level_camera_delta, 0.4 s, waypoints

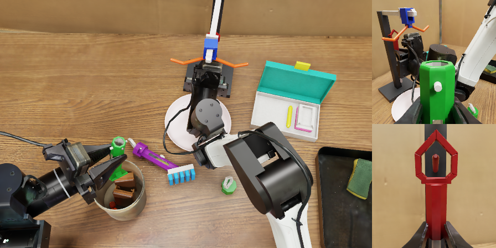R 71 663 528, 16 -24 96, 99 -1 -17, 15. L -120 592 241, 83 4 56, 56 3 -83, 24. Camera 867, 1 89 46, 100 -1 0

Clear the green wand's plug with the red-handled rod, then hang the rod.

R502498510499498500485 L500500499499500500476
